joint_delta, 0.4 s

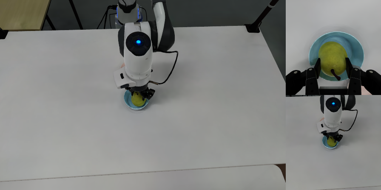R joints 10 33 -2 -85 1 118 33, 698 98 57, -1 0 -100, -42 -91 1, 53. Camera 1025 110 755, -43 1 -90, -2 100 2

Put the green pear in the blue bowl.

R501495501490499507496522
